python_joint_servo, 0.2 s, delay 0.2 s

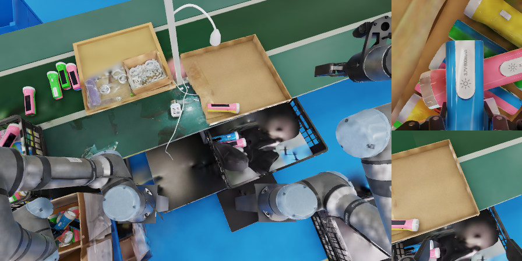R joints -73 -52 -111 -78 81 16, 368 -375 442, 49 -1 -87, -2 -100 -1, 88. L joints 31 -108 -140 -24 96 -22, -105 679 -48, -8 -7 -99, 60 80 -11, 41. Camera -7 39 954, 35 1 -94, -1 -100 -1
right.servo_j([-1.273, -0.912, -1.934, -1.369, 1.419, 0.278])
right.gripper.move(0.088)
left.servo_j([0.546, -1.882, -2.439, -0.415, 1.679, -0.390])
left.gripper.move(0.041)

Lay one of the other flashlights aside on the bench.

left.servo_j([0.541, -1.810, -2.424, -0.503, 1.679, -0.396])
left.gripper.move(0.001)
